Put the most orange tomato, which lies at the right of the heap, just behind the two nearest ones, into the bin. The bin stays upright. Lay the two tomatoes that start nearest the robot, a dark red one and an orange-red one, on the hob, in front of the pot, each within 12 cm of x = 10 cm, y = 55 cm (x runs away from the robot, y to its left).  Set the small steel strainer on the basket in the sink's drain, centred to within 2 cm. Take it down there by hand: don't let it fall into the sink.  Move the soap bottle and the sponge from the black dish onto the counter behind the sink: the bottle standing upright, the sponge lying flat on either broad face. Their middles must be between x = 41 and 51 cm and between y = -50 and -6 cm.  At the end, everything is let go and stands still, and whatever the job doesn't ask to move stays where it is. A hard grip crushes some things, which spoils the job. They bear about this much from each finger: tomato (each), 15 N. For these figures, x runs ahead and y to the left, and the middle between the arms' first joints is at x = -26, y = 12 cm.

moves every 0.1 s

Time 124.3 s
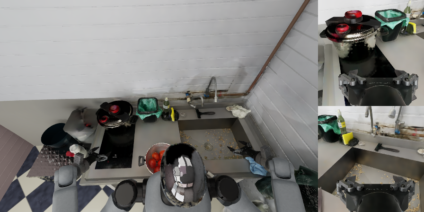C549 R623729357465556575592504540102e625695217 L398728354530558576593500464102e401696213

R500500503e502499502
R500498510501500499500e508497506
R500496520502499498500e516493513
R499495531502499498500e523489522
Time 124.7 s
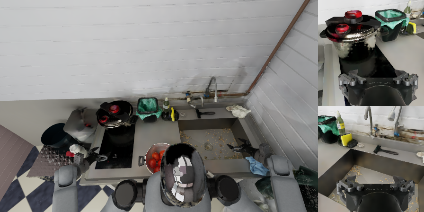C549 R624728363466555576592502540102e629693221 L398728354530558576593500464102e401696213

R498495541503499498500e529486530
R494495548504498498500e533484537
R490496555503499498500e534482546
R484498561503499499500e534481554
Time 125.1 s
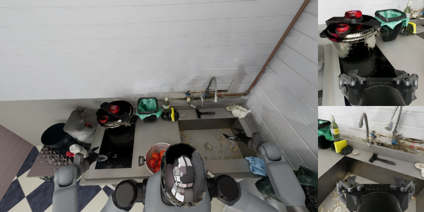C549 R621725384467551579591497540102e642687237 L398728354530558576593500464102e401696213

R476500565503499499500e532482562
R471505567502500500500e528483568
R464508567502500500500e522485574
R459514565501501501500e516488578
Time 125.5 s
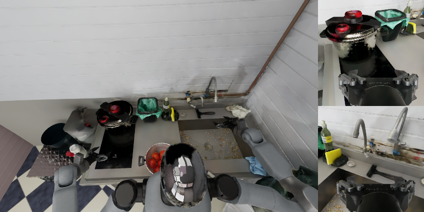C549 R610726412468547582592496539102e652680264 L398728354530558576593500464102e401696213

R452519562500502502500e508491581
R447524557498503501500e501495582
R443528550497503501500e493499580
R442530543497503501500e487501576
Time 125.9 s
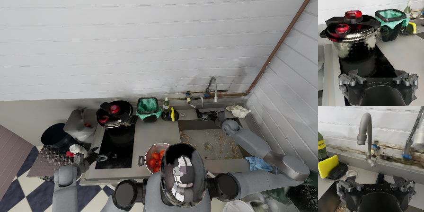C549 R589735435471548583594499533102e652678296 L398728354530558576593500464102e401696213

R443534535496504501500e481504571
R444537526495504500500e477506565
R447536518494504500500e474508557
R452533511495504500500e474508549
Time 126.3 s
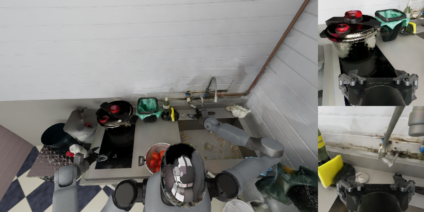C549 R567748446477553581596501526102e644681321 L398728354530558576593500464102e401696213

R458529507496503499500e475508540
R466526502496502499500e478508532
R476519501497502499500e483506522
R486512500e490504513
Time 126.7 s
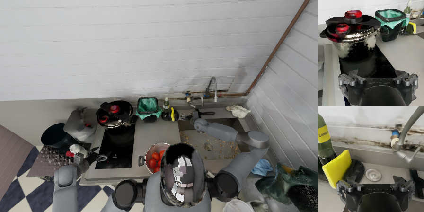C549 R555757447480557580597501523102e636683333 L398728354530558576593500464102e401696213

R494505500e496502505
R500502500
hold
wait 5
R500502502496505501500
